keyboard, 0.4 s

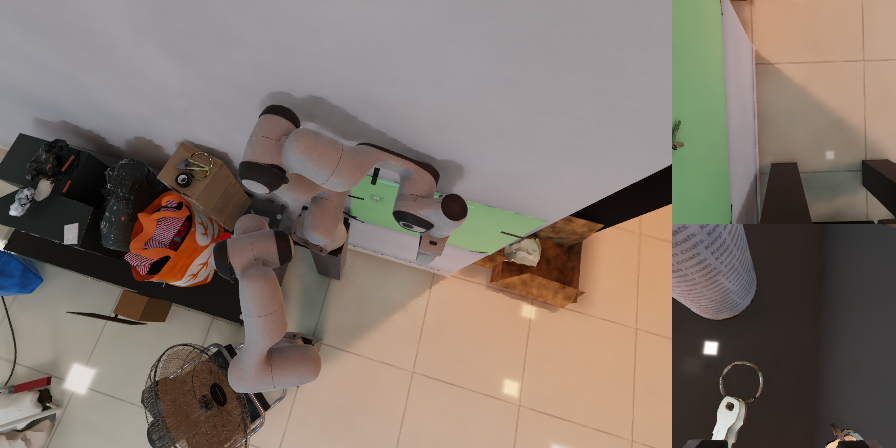R -355 1508 381, -16 99 5, 20 -2 98, 45. L 279 1066 287, -1 100 1, -29 1 -96, 78. Camera 1561, 0 96 29, 100 0 0

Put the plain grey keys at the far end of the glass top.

R> d29 r4 w22 k1 q11 l5 z6
